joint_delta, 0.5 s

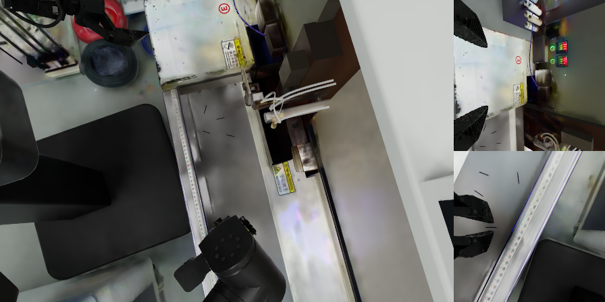R joints -14 -52 38 -99 94 -70 36, 266 -306 19, 1 -1 -100, -33 94 -1, 15. L joints 60 9 5 -145 5 25 -5, 268 219 179, 81 -14 -57, -17 -99 1, 95. Camera 280 -243 887, 6 15 -99, 94 -34 0

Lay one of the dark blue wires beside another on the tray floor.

R496506507510515505486499
